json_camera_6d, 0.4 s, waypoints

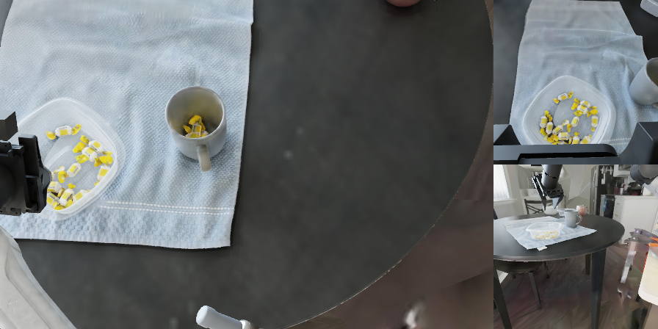R -289 18 903, 16 -46 88, 99 9 -13, 43. Camera 1003, 0 -36 -93
{"arm": {"position": [-0.289, 0.018, 0.903], "rotation": [0.023, -0.885, -0.465, 0.987, 0.094, -0.130], "gripper": 0.043}}

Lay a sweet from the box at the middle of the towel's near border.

{"arm": {"position": [-0.289, 0.031, 0.935], "rotation": [0.053, -0.882, -0.468, 0.966, 0.164, -0.201], "gripper": 0.042}}
